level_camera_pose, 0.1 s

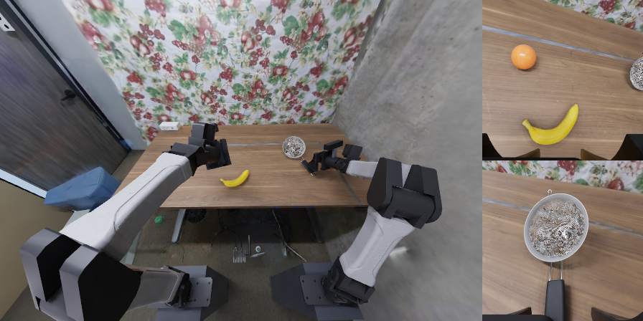R 406 578 518, -36 46 81, 92 2 40, 74. L -79 426 384, 20 67 72, 95 -30 1, 50. Camera 634, -1 73 69, 100 2 0
R601645380464546581592502540074 L480606346520567572595470501050

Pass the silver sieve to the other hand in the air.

R598650384463546580591503540073 L480607346520567572595470502050
